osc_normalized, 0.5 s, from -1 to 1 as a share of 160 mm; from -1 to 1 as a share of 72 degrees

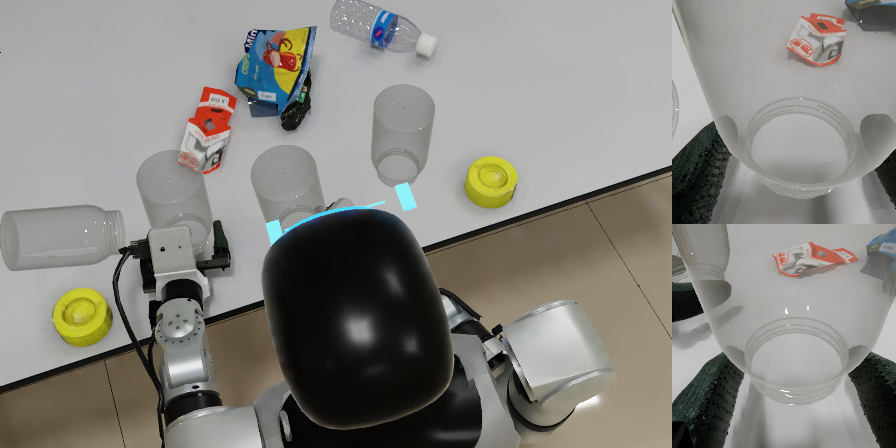R 336 -9 39, 81 53 -27, 56 -83 3, 60. L 381 140 27, 95 -13 -29, -14 -99 0, 72. Camera -213 107 967, 50 -15 -85, -28 -96 0

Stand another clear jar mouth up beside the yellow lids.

[-0.058, -0.442, 0.484, -0.345, -0.267, -0.032, -0.44, 0.000, 0.000, 0.000, 0.000, 0.000, 0.000, -0.79]
